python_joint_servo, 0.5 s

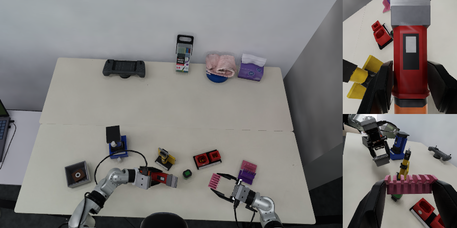R joints -22 -91 54 4 77 -55 52, 250 -169 178, 40 91 -10, 89 -37 26, 51. L joints -41 54 -43 8 -20 -21 -49, 282 41 93, 12 -89 -44, -89 10 -45, 36. Camera 26 -6 1099, 47 1 -88, 4 -100 1
right.servo_j([-0.382, -1.593, 0.944, 0.077, 1.337, -0.953, 0.914])
right.gripper.move(0.051)
left.servo_j([-0.724, 0.935, -0.743, 0.142, -0.355, -0.367, -0.852])
left.gripper.move(0.036)

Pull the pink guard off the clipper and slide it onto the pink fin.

right.servo_j([-0.305, -1.885, 0.965, 0.008, 1.673, -0.647, 0.782])
right.gripper.move(0.010)
left.gripper.move(0.000)
